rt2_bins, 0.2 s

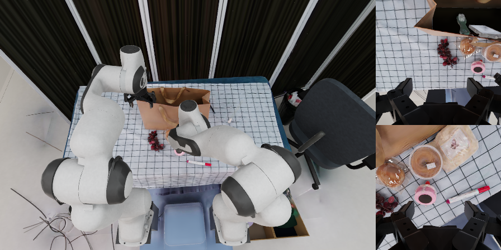R 357 -27 175, -1 0 -100, -50 -86 1, 79. L 456 203 354, -10 5 -99, -2 -100 -5, 85. Camera -128 -19 1227, 48 -1 -88, 0 -100 0

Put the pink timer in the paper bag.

0 125 143 113 128 128 119 1 118 147 127 128 125 128 0
